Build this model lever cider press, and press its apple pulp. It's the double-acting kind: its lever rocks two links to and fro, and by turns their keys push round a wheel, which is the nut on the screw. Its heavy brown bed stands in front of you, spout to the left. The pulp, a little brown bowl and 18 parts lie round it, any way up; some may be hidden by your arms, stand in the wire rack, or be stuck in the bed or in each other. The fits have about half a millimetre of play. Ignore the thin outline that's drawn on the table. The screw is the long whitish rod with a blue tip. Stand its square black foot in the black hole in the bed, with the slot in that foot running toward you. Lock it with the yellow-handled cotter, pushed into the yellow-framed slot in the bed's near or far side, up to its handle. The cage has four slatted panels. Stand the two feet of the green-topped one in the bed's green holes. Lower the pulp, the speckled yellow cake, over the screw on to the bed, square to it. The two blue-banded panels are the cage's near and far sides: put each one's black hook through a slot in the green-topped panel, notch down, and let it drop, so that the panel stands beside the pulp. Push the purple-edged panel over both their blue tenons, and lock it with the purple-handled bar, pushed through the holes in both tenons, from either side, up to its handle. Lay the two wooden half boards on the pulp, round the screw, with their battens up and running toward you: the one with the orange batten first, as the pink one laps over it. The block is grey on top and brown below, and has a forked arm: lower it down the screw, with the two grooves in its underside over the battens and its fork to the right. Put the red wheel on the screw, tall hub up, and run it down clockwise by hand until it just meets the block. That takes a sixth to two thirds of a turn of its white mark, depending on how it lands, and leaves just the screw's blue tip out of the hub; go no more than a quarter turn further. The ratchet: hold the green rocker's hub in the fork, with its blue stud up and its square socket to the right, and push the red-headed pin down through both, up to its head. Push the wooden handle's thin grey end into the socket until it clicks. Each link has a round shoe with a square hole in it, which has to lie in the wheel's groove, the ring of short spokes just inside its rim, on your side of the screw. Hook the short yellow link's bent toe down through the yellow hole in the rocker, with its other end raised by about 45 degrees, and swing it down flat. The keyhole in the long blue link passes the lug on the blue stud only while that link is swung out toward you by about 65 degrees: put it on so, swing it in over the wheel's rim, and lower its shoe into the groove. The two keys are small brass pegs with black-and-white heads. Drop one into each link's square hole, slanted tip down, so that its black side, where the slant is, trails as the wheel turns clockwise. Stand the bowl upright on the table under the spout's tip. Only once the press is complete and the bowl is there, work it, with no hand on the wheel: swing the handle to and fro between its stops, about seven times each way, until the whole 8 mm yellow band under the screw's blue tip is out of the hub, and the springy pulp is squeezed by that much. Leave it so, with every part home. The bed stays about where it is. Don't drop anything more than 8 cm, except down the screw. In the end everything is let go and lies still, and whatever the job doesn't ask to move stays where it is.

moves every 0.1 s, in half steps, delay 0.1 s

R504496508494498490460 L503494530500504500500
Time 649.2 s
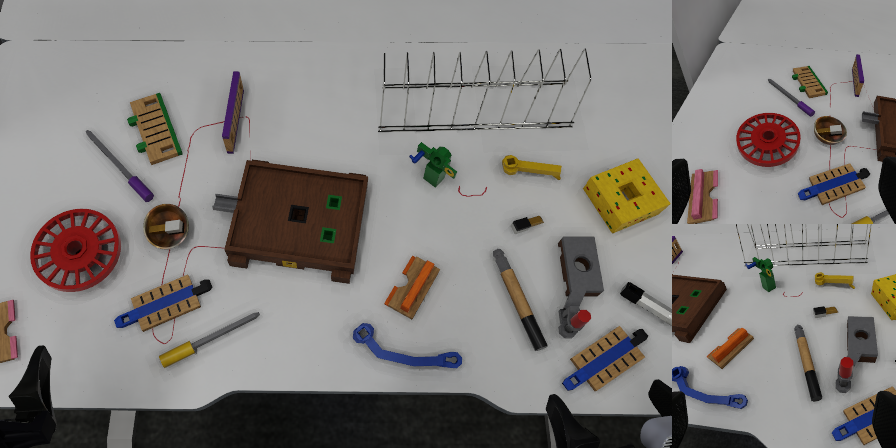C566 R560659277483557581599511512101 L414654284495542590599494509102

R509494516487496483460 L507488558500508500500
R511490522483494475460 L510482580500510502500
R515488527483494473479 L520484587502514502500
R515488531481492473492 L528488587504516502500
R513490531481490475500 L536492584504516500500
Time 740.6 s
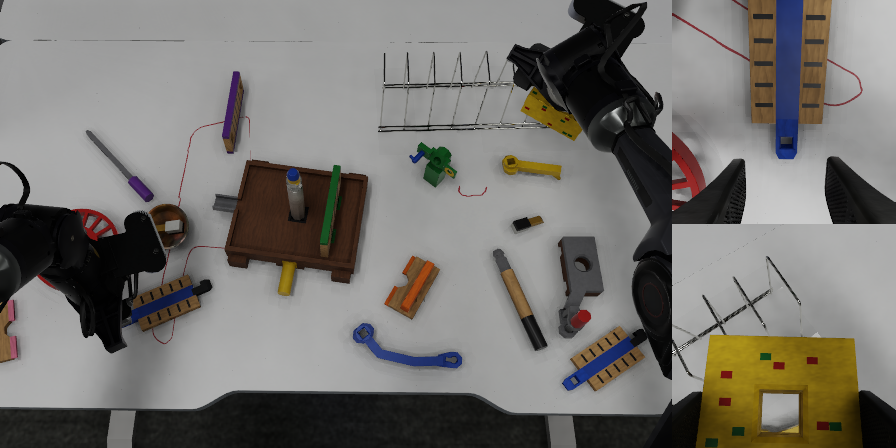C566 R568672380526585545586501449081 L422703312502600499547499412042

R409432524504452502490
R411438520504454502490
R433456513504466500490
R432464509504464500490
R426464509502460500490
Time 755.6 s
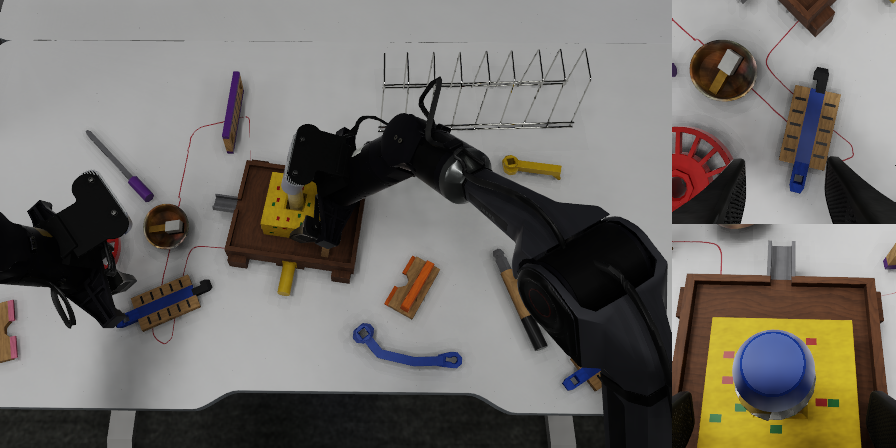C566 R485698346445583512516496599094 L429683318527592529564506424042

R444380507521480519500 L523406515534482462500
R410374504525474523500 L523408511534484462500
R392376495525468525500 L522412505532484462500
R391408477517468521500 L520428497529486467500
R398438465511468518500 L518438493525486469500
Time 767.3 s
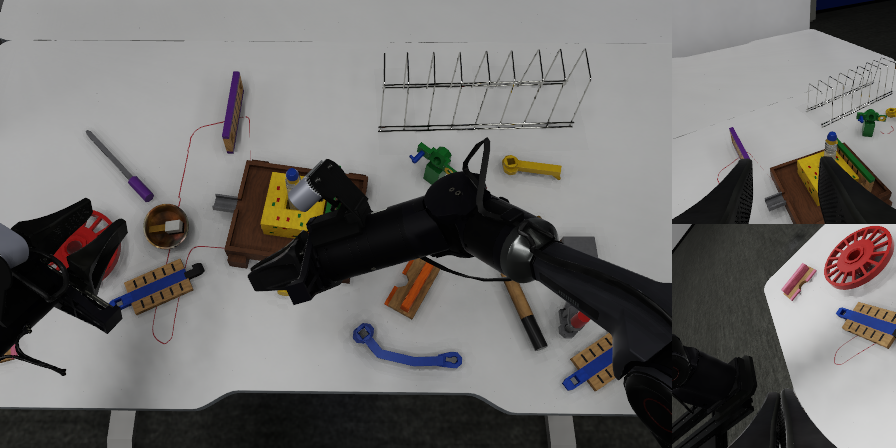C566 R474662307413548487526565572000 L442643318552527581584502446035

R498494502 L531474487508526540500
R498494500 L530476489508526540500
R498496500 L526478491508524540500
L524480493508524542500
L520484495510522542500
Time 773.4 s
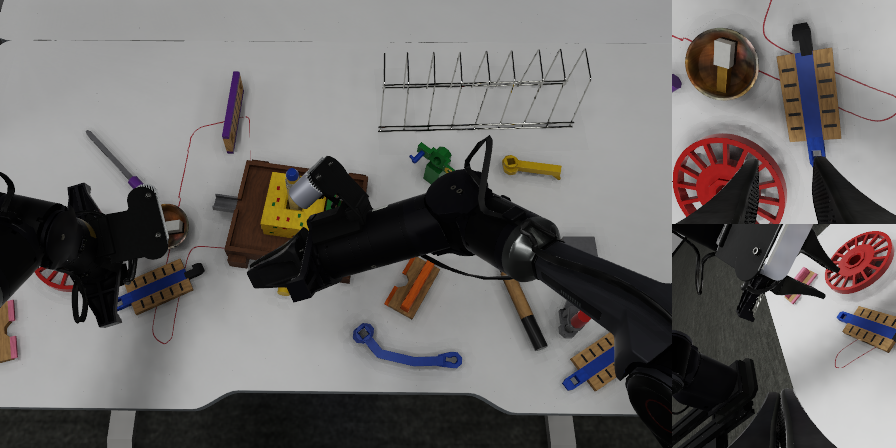C566 R474661307413548488525565572000 L425691323502598521533519408029

L481532481480484497500
L485528481482488499500
L487526483482488499500
L487526485484488499500
L489520486486490499500
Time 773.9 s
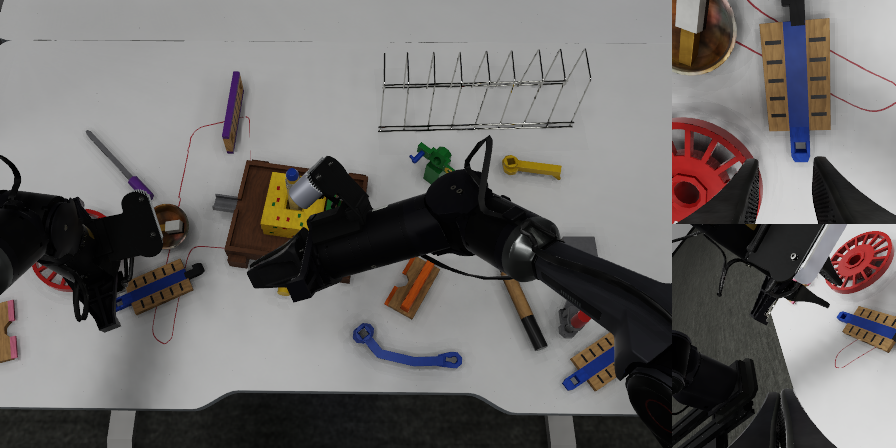C566 R474661307413548488525565572000 L421698320500599510541509409029

L491516488488490497500
L493514488488490497500
L494512490490492498500
L494512490490492498500
L494508492490492498500
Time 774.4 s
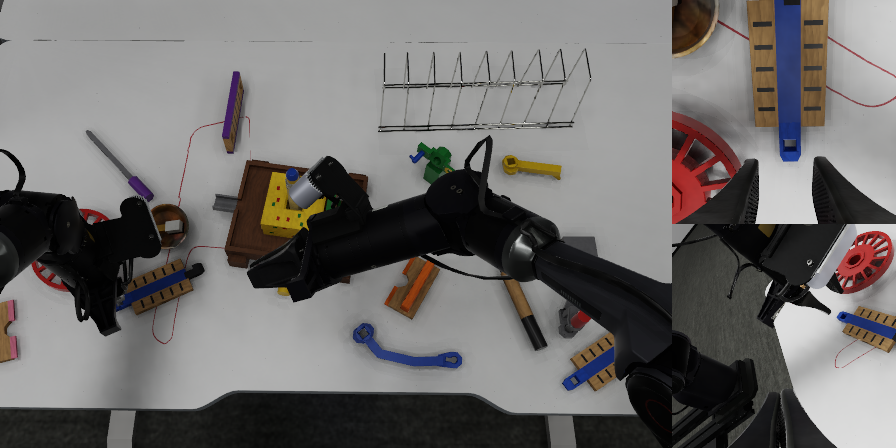C566 R474661307413548488525565572000 L419703318500600503545503411029

L496502494494494498500
L498498496496496498500
L498496496
L498496496
L500496496
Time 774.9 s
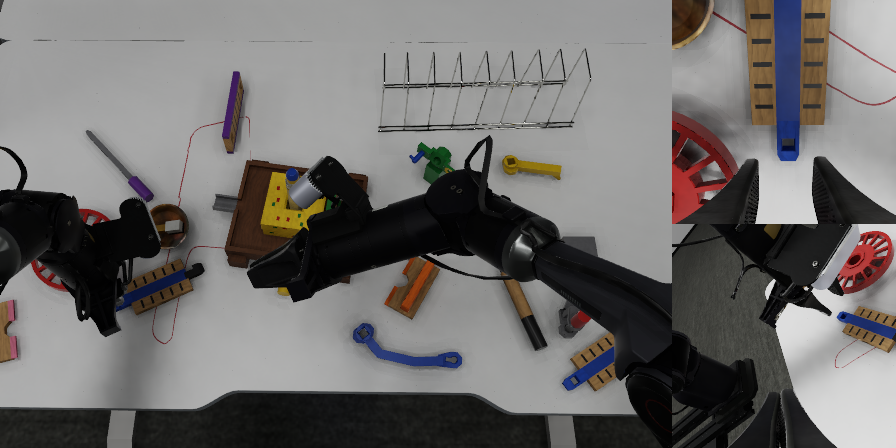C566 R474661307413548488525565572000 L418704317500600502546501411029

L500496496
hold
hold
hold
hold
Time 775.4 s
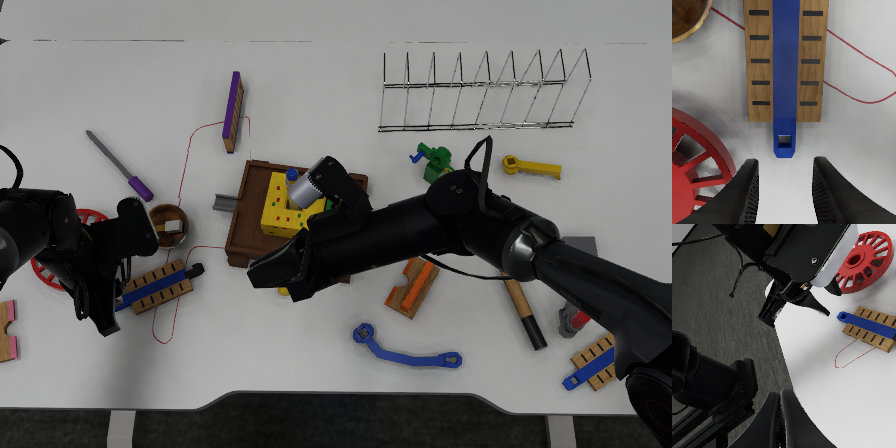C566 R474661307413548488525565572000 L418704317501600500547500412029

hold
L500514500
L500528500
L500538502500498500500
L500542500
L500534498
L500528498
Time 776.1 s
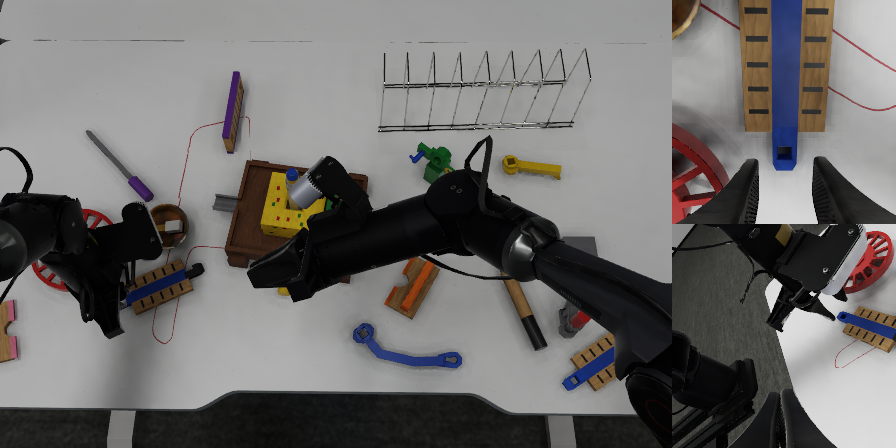C566 R474661307413548488525565572000 L418709317501600499548499412029

L500526496
L500526496
L500526496
L500520496
L500520496
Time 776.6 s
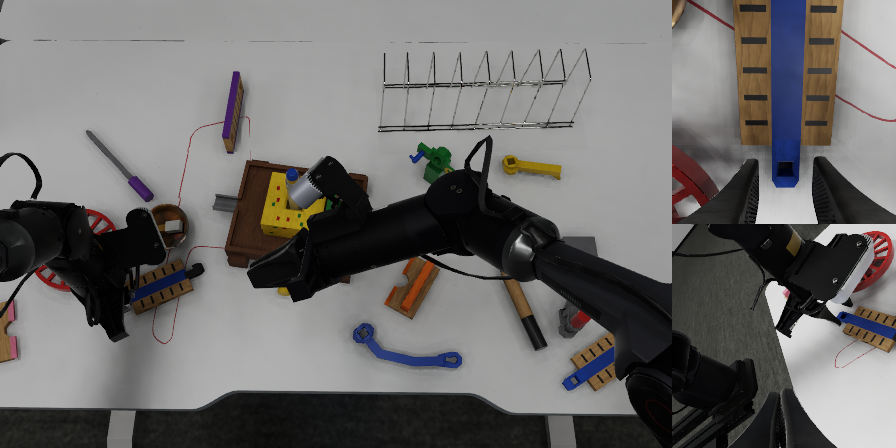C566 R474661307413548488525565572000 L418712317501600499548499412029

L500520496
L500518496
L500514496
L500510494
L500508494
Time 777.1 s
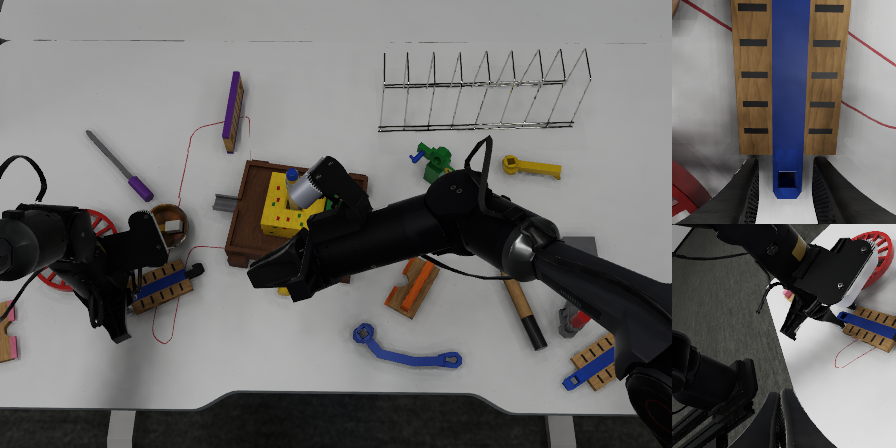C566 R474661307413548488525565572000 L418714317501600499548499412029

L500508494
L500508494
L500506496
hold
hold
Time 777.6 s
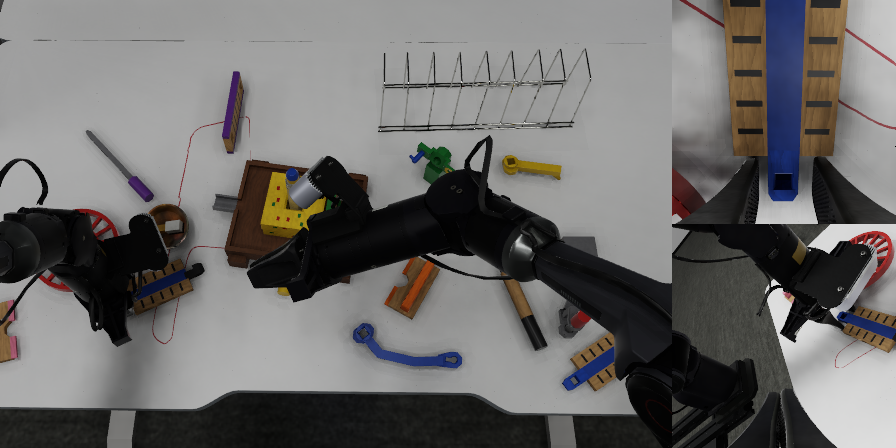C566 R474661307413548488525565572000 L418715316501600499548499412029

hold
hold
R506470500504504504534 L500500500500500500472
R514440499506506508534 L500500500500500500472
R518418499508510510523 L500500500500500500485
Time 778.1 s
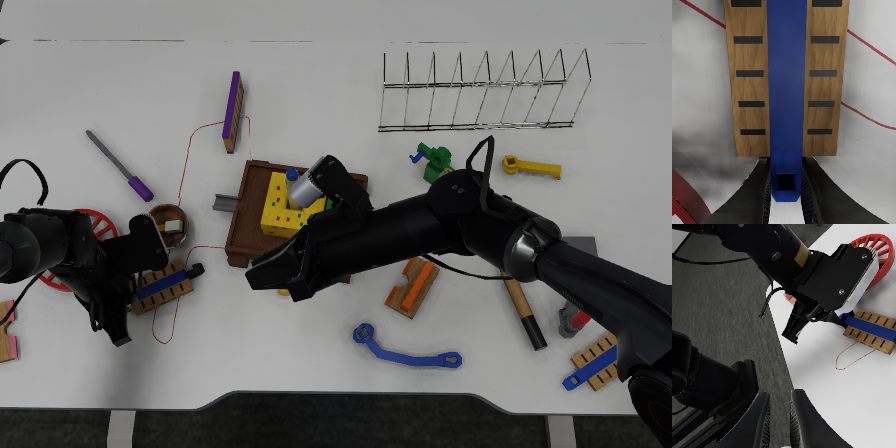C566 R474659307412547489525564573020 L418715316501600499548499412016

R516442501504508508500 L500500500500500500485
R517446511500512506500 L500500500500500500485
R521440523498516506500
R523424529496520508500
R517446523498516504500
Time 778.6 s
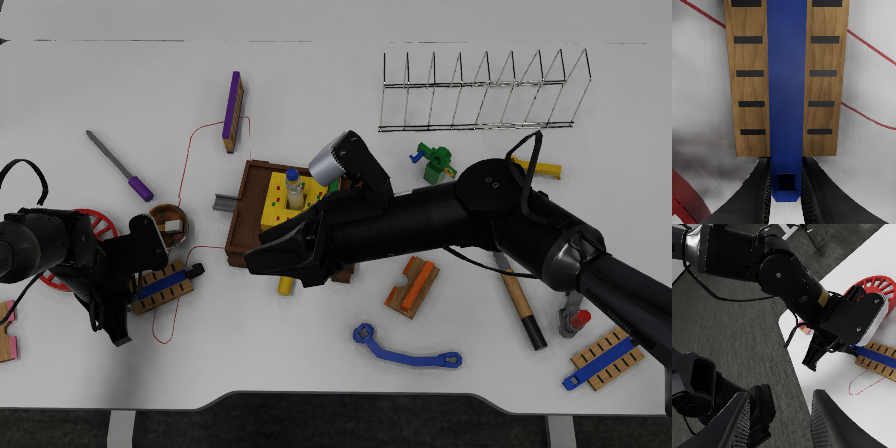C566 R477642309408539497525565572033 L418715316501600499548499412016

R518462541488520503500 L502476500
R521472561478528499500 L502454500
R519496575470530497500 L521436513504494492490
R514524577466528494500 L539428524507488486490
R509540562472522491500 L541440528509488484490
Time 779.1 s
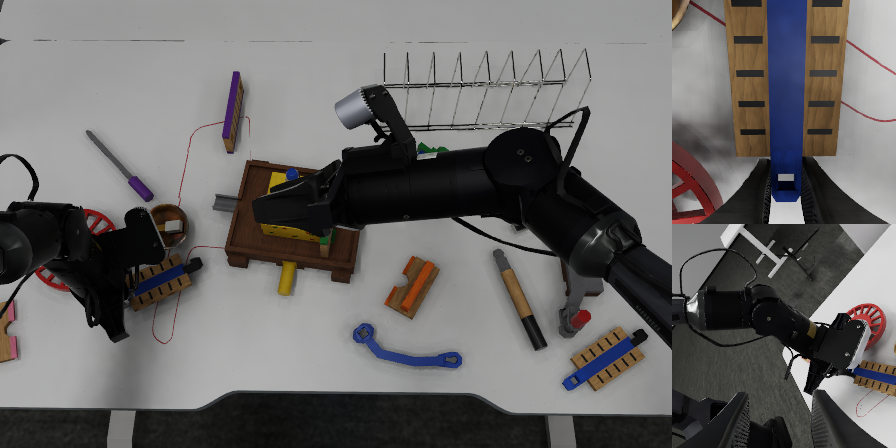C566 R479635318407537505533574558033 L420709318504600501551499414016

R505558560471520489500 L551444532511488481490
R503568562469518489500 L562442533513486477490
R503568560471518489500 L561444531513486477490
R503576558473516489500 L561440531511488475490
R501582556475514489500 L563438529511488475490
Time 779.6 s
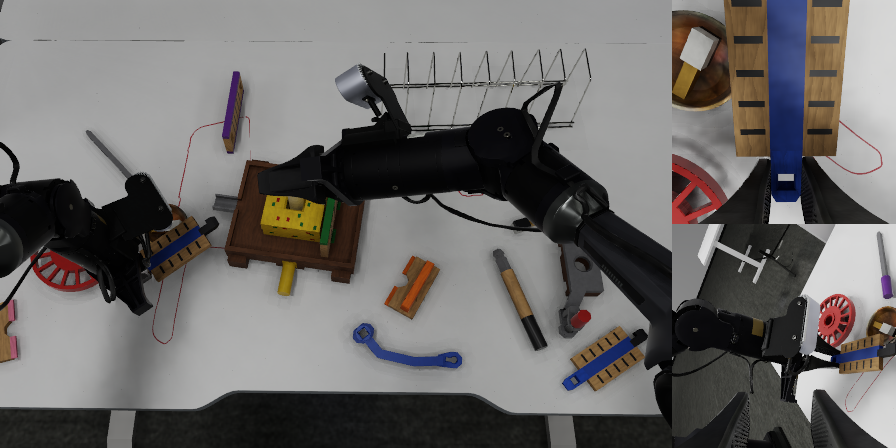C566 R479644328410542506541582540033 L430701323516598509560498420016

R499588556475512489500 L565436529511488473490
R500564542482510491500 L549452520509494482490
R503538526490508492500 L549446520509494480490
R505518514498506494500 L555438520509494478490
R507512512 L561432521511494475490
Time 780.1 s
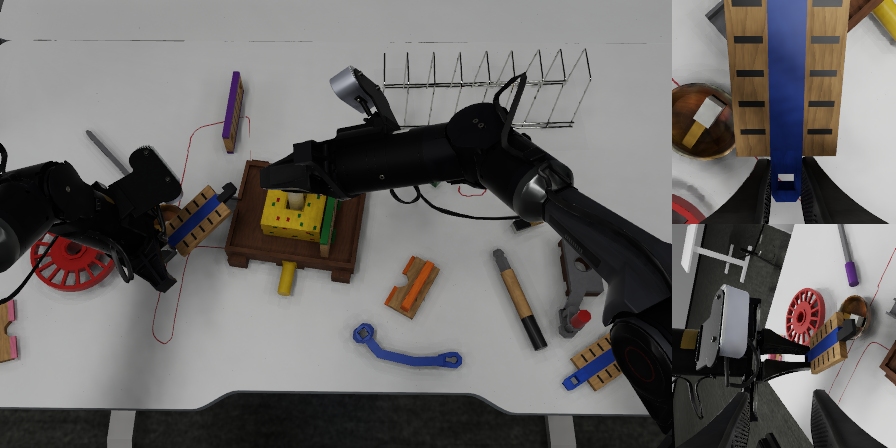C566 R478655334412547504546585527033 L441692328530594517566492425016

R506512510 L549444516509496482490
R504512510 L543450510507498484490
R504510508 L536452508505498484490
R504508506 L536452508505498486490
R502506504 L532456507505500486490
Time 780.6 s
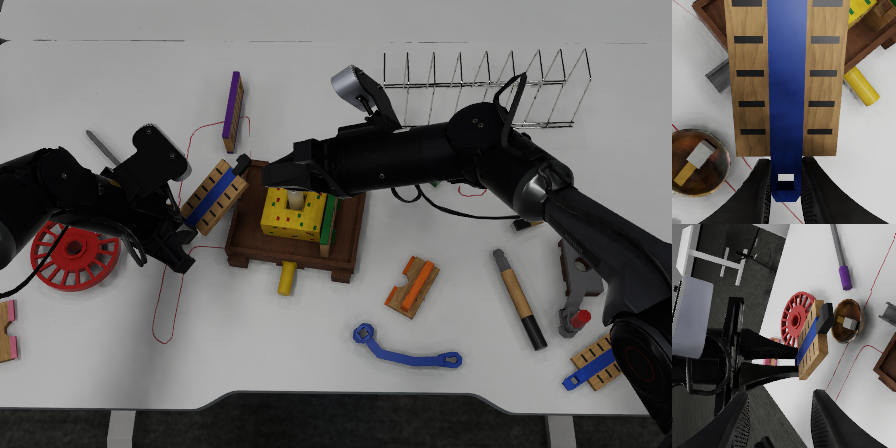C566 R478656335412548506548584527033 L449686330539590521568488428016

R502504502 L528460505505500488490
L526464505506502490490
L524466505506502492490
L522466505506502492490
L522468503506502492490
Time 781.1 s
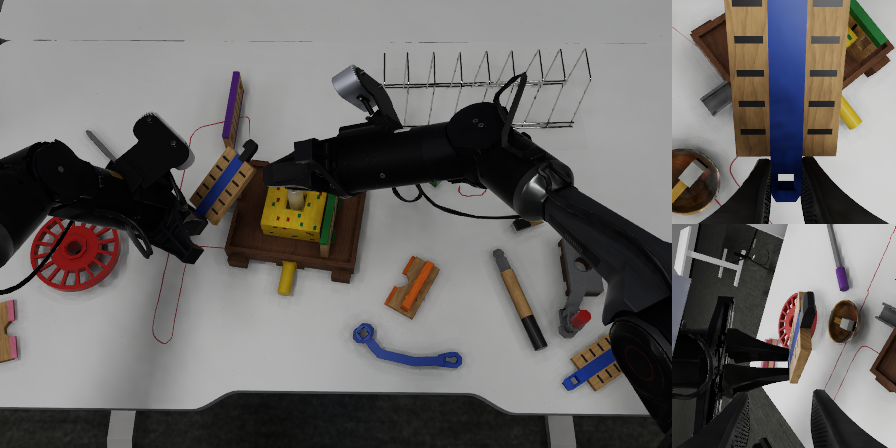C566 R479657336413548506548583527033 L453682331544587523569484429016

L522468503506502492490
L518472501506502494490
L514476501506504496490
L512478501504504498490
L510480500
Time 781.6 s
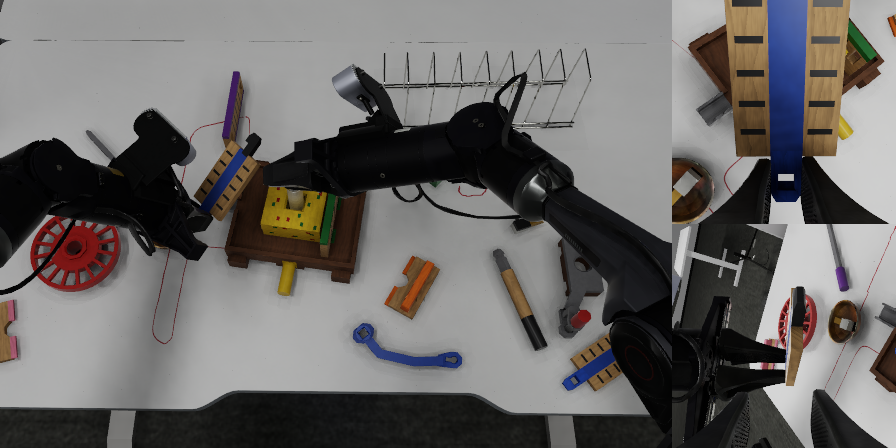C566 R479657336413548506548583527033 L454680332546585524569483430016

L510480500
L510482500
L508486500
L504490500
L500496500
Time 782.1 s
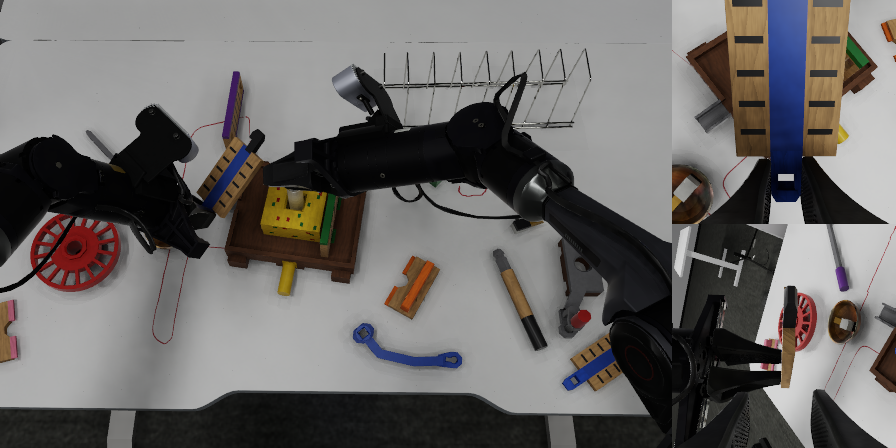C566 R479657336413548506548583527033 L456678332547585525568483428016

hold
hold
hold
hold
R492506498498498500500
R486514497498496500500
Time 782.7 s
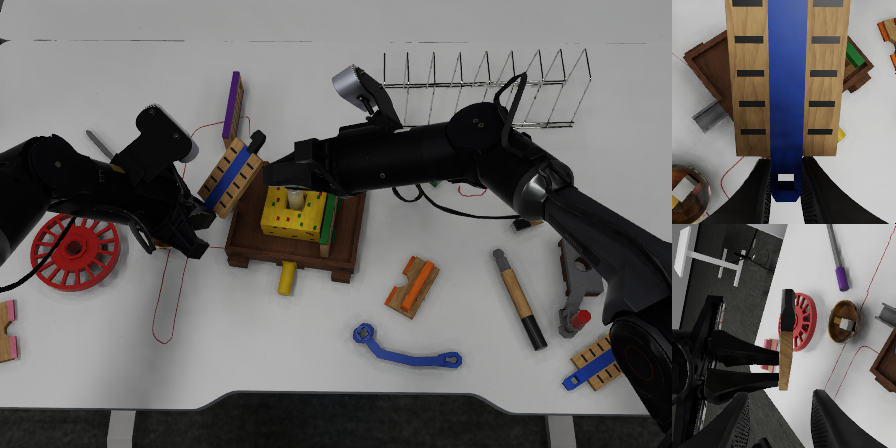C566 R479657336413549506548583527033 L456678331547585524567483428016

R472516497
R464512500
R460506500
R470498501
R474496503
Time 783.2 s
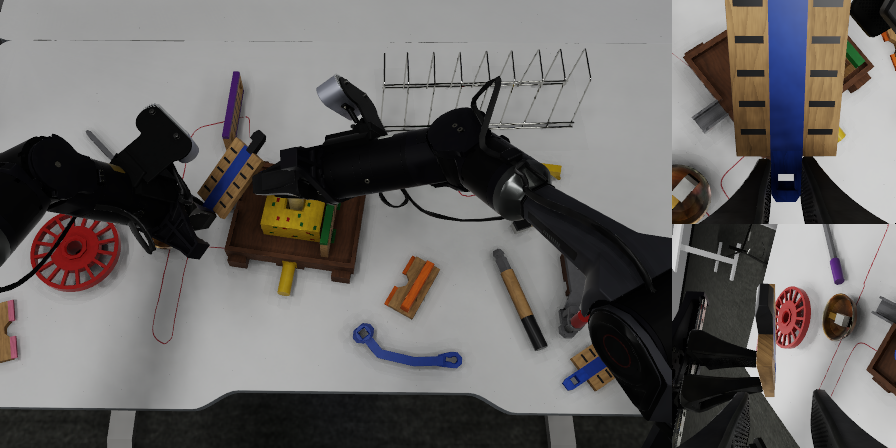C566 R475662336414550504549583526033 L456678331547585524567483428016

R474494503
R474494503
R474496501
R474496501
R474496501
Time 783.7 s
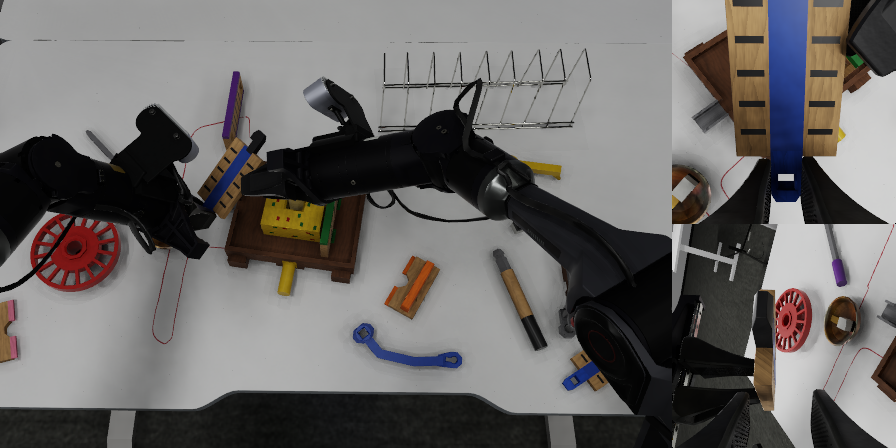C566 R471664336414550504549583526033 L456678331547585524567483428016

R478494501
R484490501
R490488500
R490488500
R490488500
R490488500
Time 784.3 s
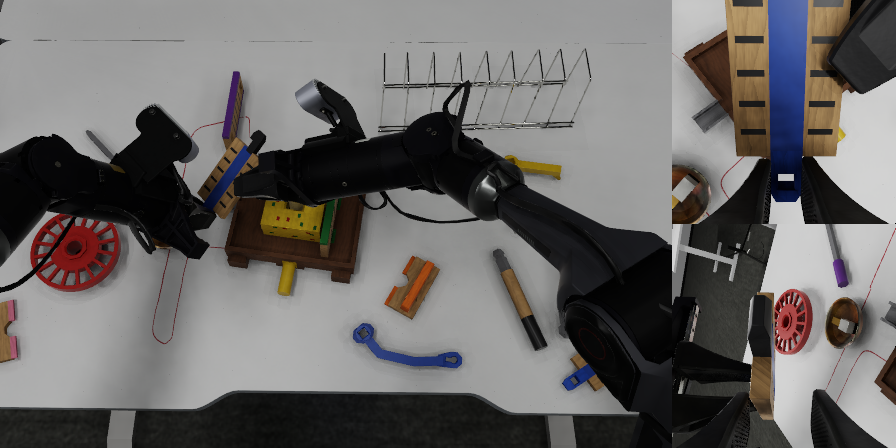C566 R469664337413550504549583526033 L456678331547585524567483428016

R492490498
R496494498
hold
hold
hold
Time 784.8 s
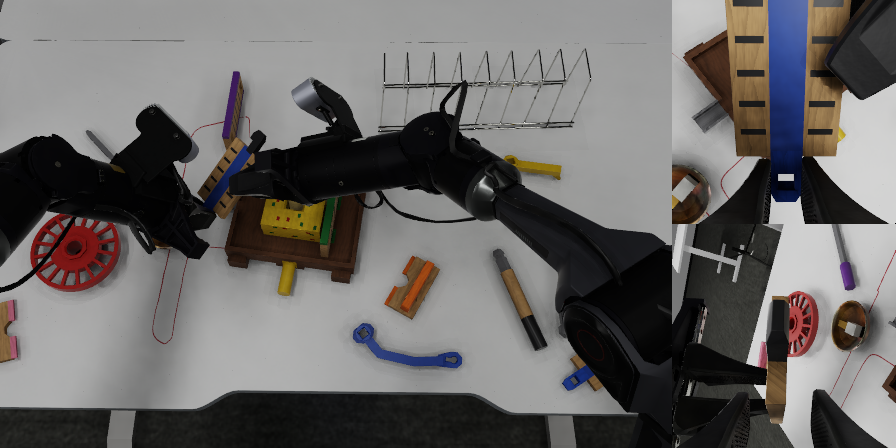C566 R468663336413549504548583527033 L456678331547585524567483428016

R500498500500500502466
R500498500500500502466
R500498500500500502482
R502502500500500500493
R502502500500500500493
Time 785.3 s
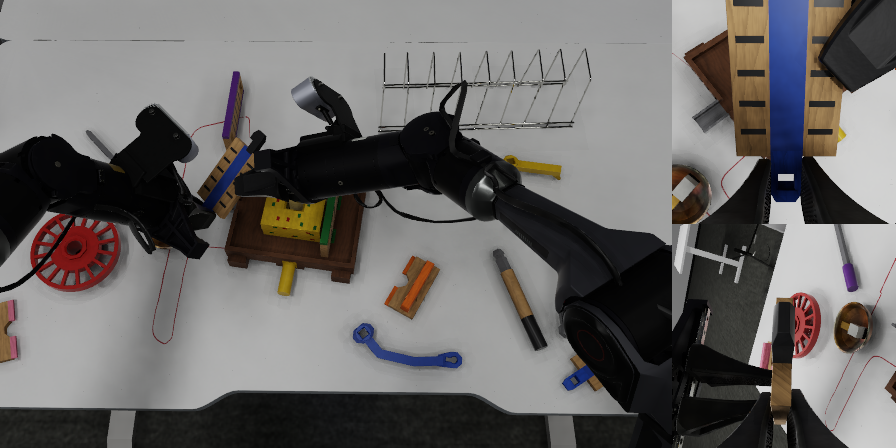C566 R468663337412548505547584527007 L456678331547585524567483428016

R502502500500500500493
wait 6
L502500500500500500514
L502500500500500500513
L500500500500500500510
hold
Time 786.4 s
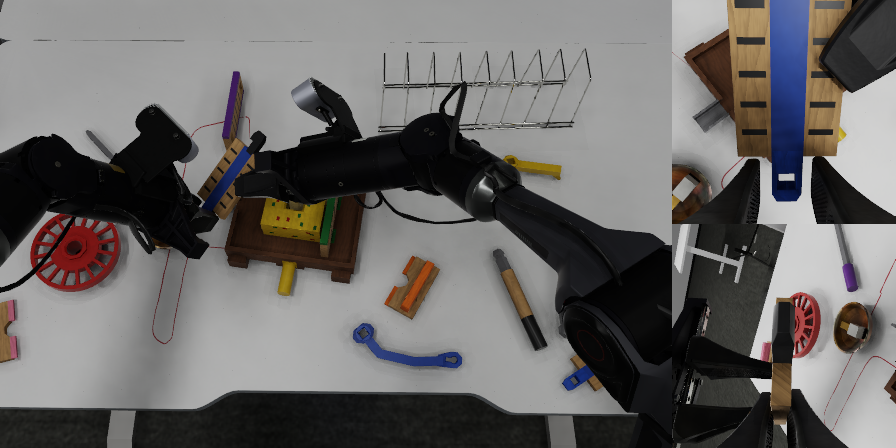C566 R468663336412548505547584528007 L456678331547585524567483428027

hold
hold
hold
hold
hold
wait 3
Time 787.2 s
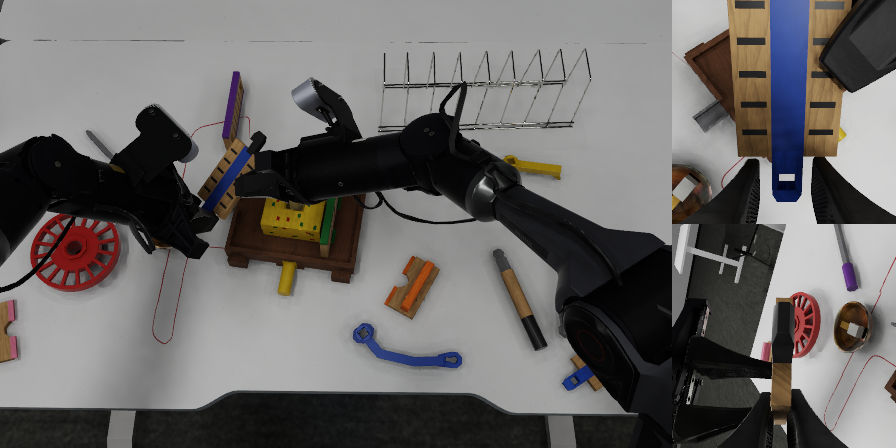C566 R468663336412548505547584527007 L456678331547585524567483428028

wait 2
L488480495
L475460489
L465448482502498500500
L459446476502496498500
L450456462506490494500
L444466451510486492500
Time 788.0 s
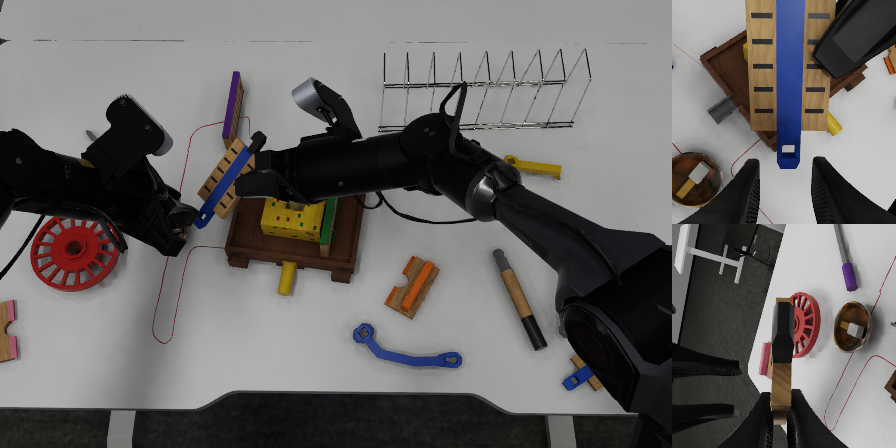C566 R468663336412548505547584527007 L451669329548583528568484429028

L446476448510484490500
R501492512488508501493 L449488440513482487500
R499486524476514503493 L451494434519478487500
R499486522476514503493 L468500447516484489500
R499488528472516503493 L474508451518480491500
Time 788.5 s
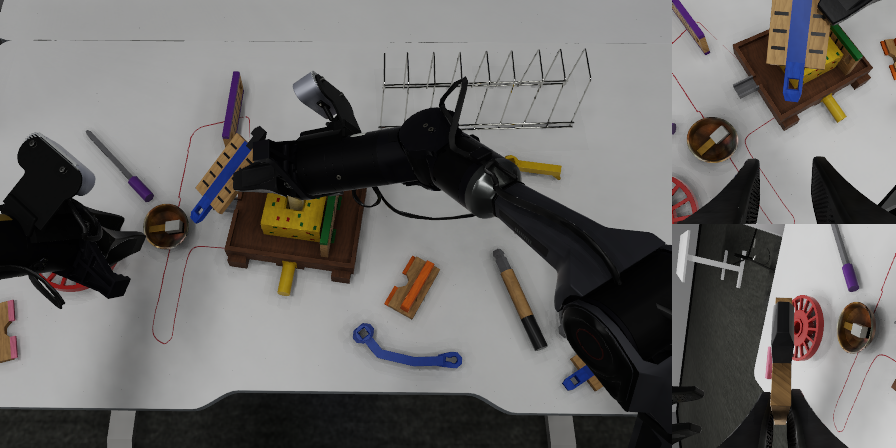C566 R468661338412547505548586519007 L439664319548576544577487438028

R501488532468520503493 L472512447522476491500
R502490536462522504493 L472522447528472493500
R504490536458524504493 L474526453532470497500
R504496536458524502493 L485520473522480499500
R504500534458524502493 L492510490510488500500
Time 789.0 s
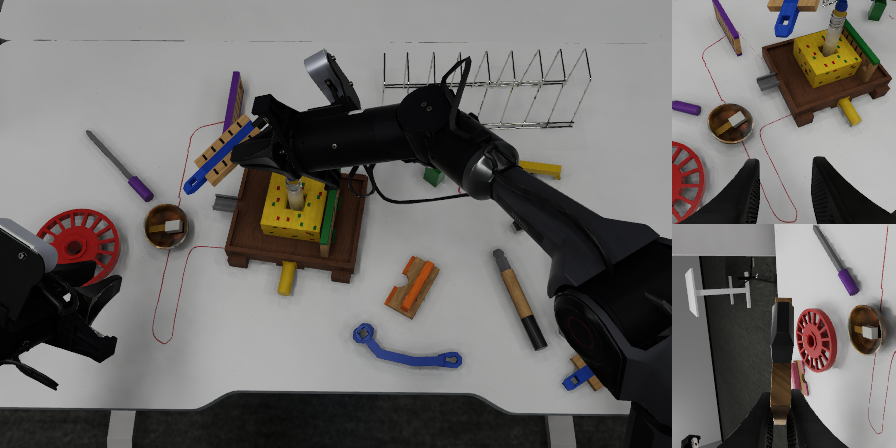C566 R467658345412547507546588490007 L434666308541564565586495450028

R505506532458524502493 L496504500
R505508532458524502493 L496504502
R507514532458524502493 L498506502
R507516532458524502493 L498506500
R509522528458524500493 L500504500
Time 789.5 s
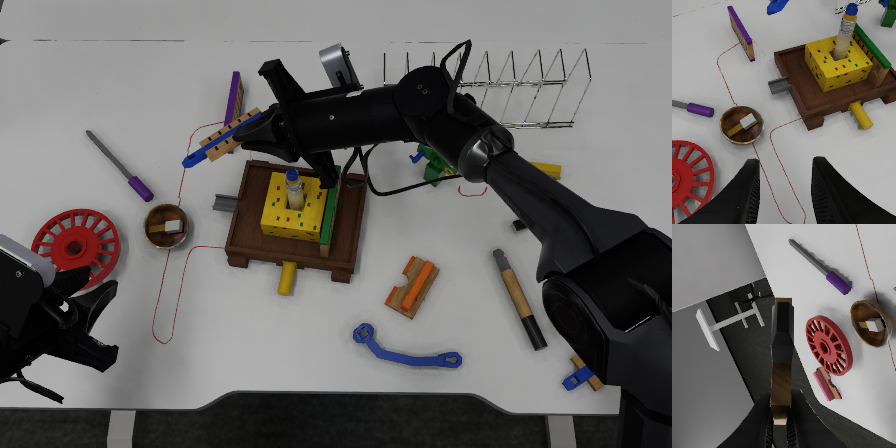C566 R468659352413548509540581458007 L433666308539562569588498452028

R509526528458524500493
R509530526458526500493
R511532524458526500493
R511536524458526498493
R513538525460526498493
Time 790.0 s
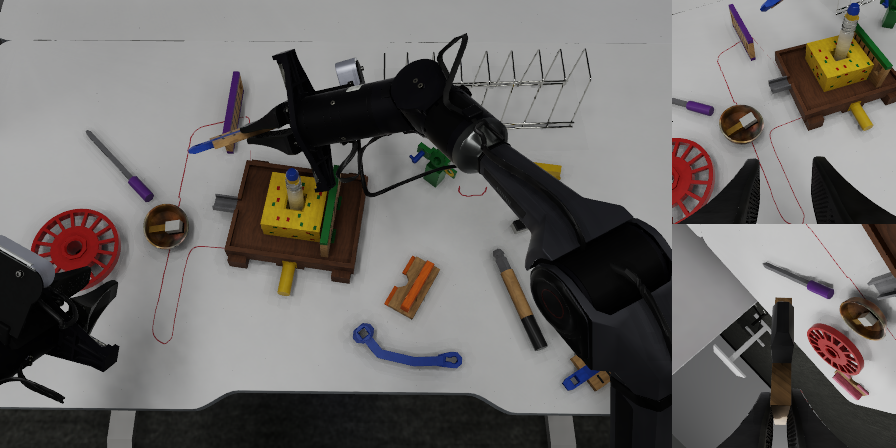C566 R470665358414550510530564429007 L433667308538562569588497453028

R513542523460526498493
R515544521460526498493
R515546519460526498493
R515548517458526498493
R515550517460526498493
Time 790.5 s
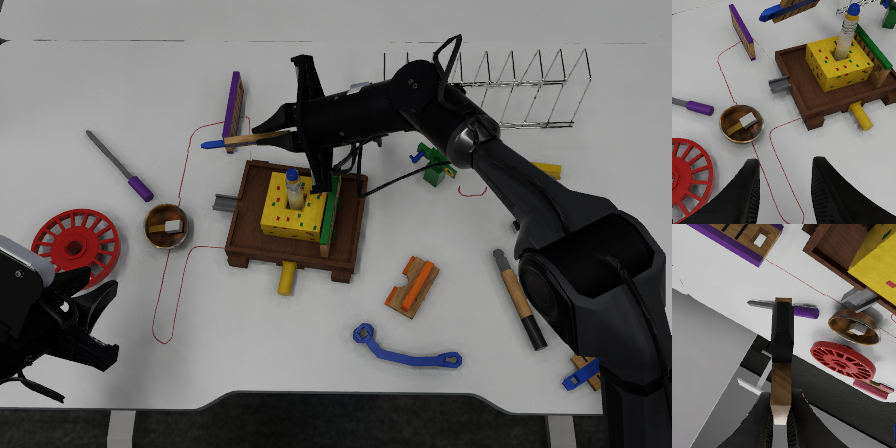C566 R472674362417555511516541410007 L433667308538562569588497454028

R515550515460526496493
R517548515462526496493
R515542513466522498493
R513536511472520497493
R510524508484512499493
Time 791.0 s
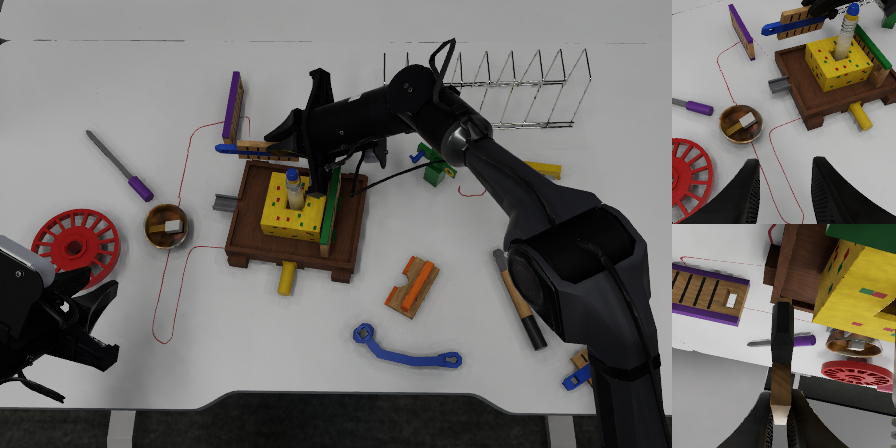C566 R475684364420559510500516401007 L433667308539562569588497453028

R508520506486510499493
R508518506488510499493
R508520508486510499493
R508522508486510497493
R508522508486510497493
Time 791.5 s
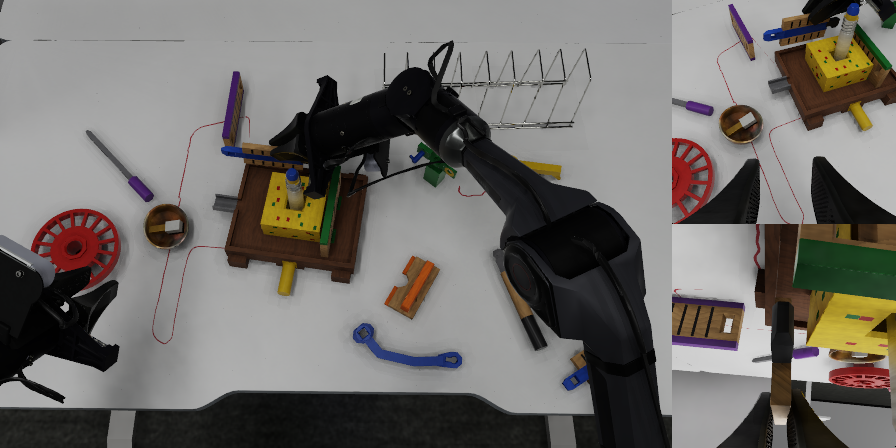C566 R476688365421561510493507400007 L433667308539562569588497453028

R508520506486510499493
R506514506490508498493
R506510504494504500493
R504506504
R504504504
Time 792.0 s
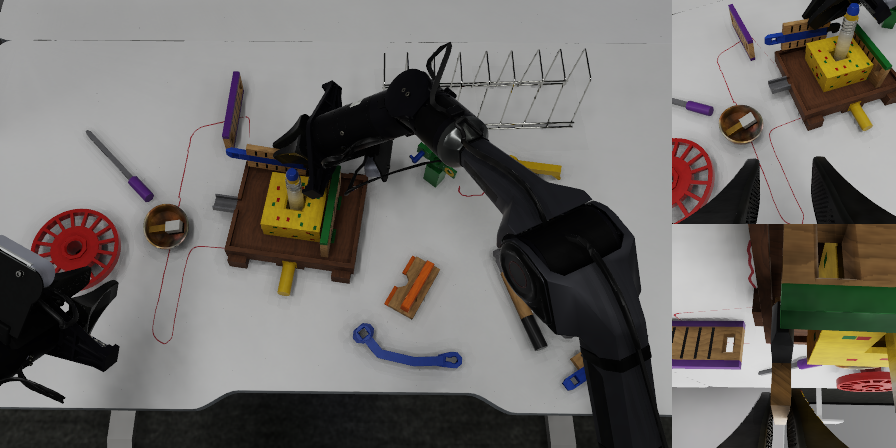C566 R477691365423563509488500401007 L433667308539562569588497453028

R504504502
R502502502
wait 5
R502502494
R501506486
R501506486
R501500488500502500493
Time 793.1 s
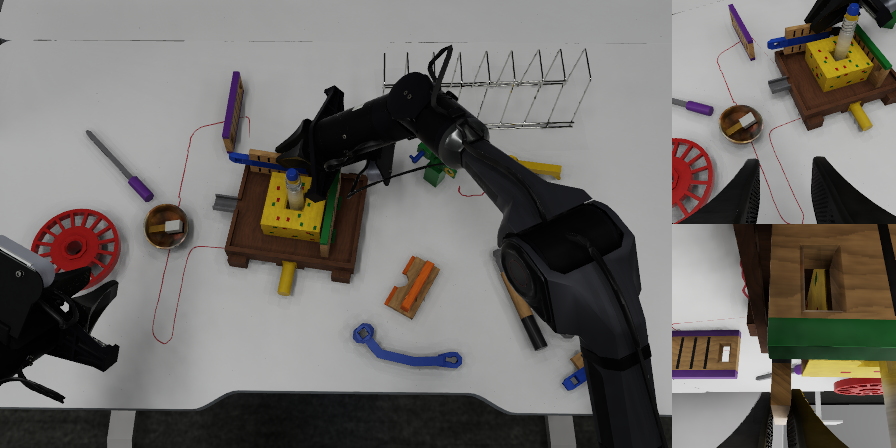C566 R478693364423563507489498401007 L433667308539562569588497453028

R500494490
R500490492
R506490496
R510492498
R510492500
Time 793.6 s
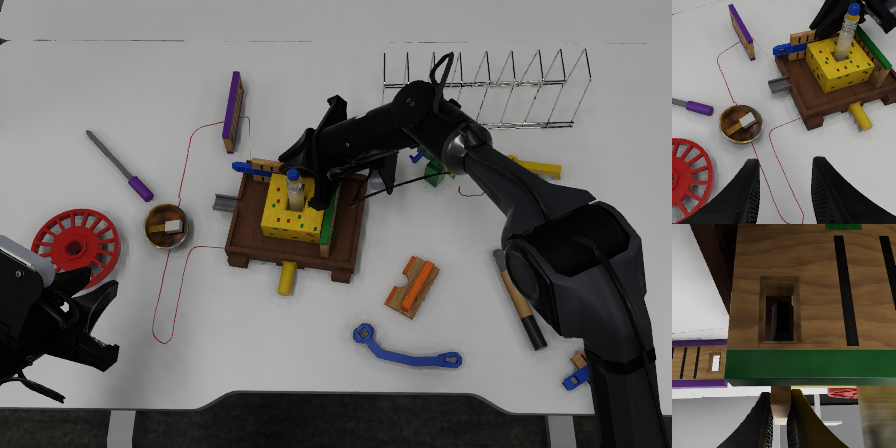C566 R479694362423563507488496401007 L433667308539562569588497453028

R506492502
R504490504
R502490504
R502490504
R502492504
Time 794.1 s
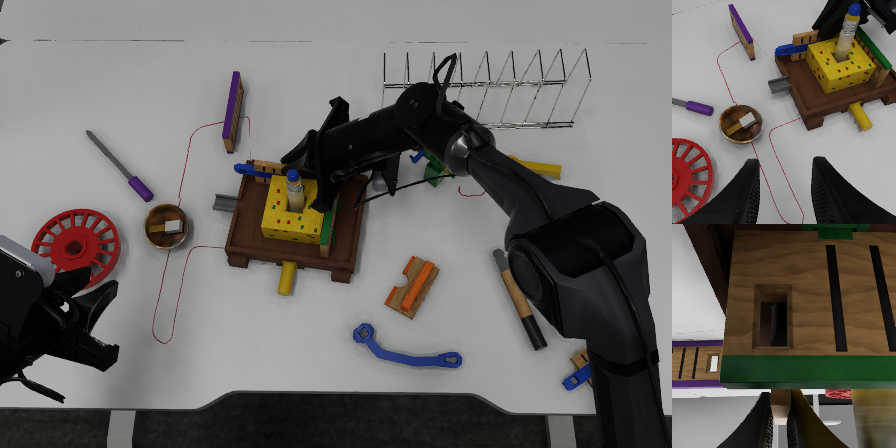C566 R480694361423563507489497401007 L433667308539562569588497453028

R502494502
hold
hold
hold
hold
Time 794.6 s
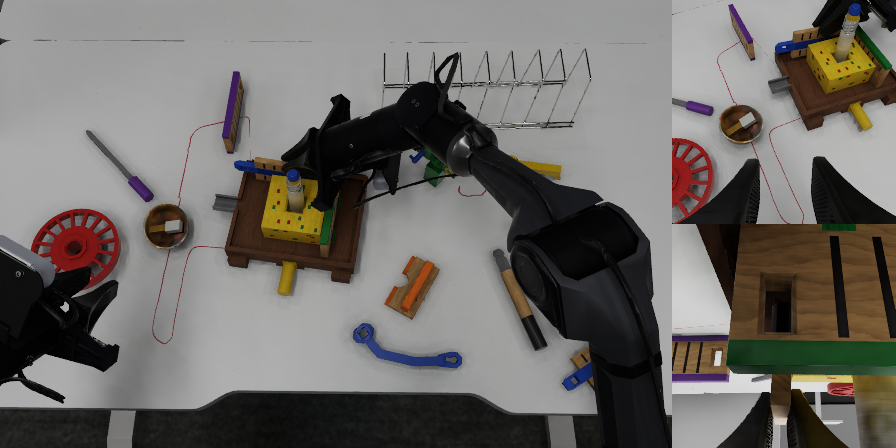C566 R480693362423563508488498401007 L433667308539562569588497453028

R500498502
R502496504
R502496504
R500496504
R500496504
R498496502
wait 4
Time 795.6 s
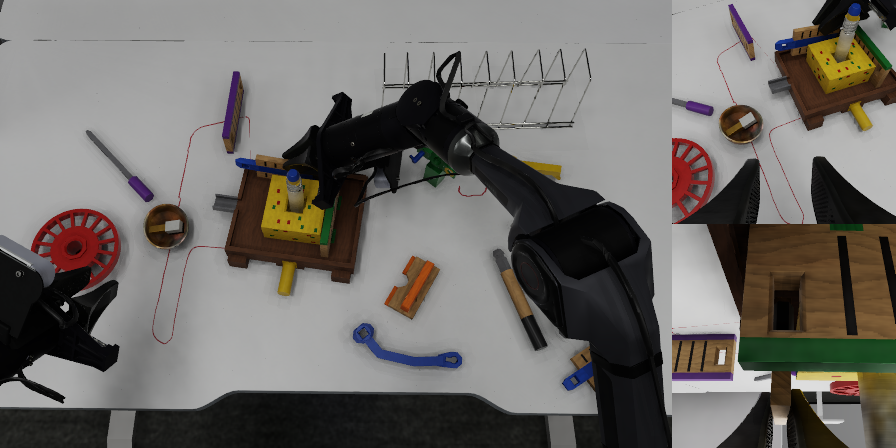C566 R480692362422562509488499401007 L433667308539562569588497453028

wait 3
R498504498
R498504496
R498504496
R498504496
R500504496
R500504496
R500502496
R500504496
R500504496
R500502496
hold
hold
